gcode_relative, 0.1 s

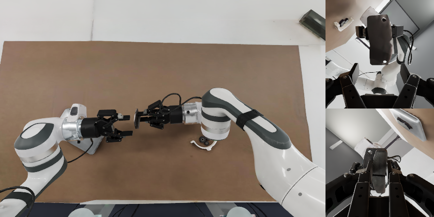R 519 86 158, -8 100 -4, -71 -8 -70, 25. L 482 119 205, 6 -100 -3, 70 2 71, 76. Camera 472 11 764, 13 -2 -99, 1 -100 2

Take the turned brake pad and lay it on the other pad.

T1 G91 G1 X-0.1 Y-0.1 Z-0.6 A0.0 B0.0 C0.0 S0.0
T2 G91 G1 X0.0 Y0.0 Z0.0 A0.2 B0.1 C0.0 S75.7
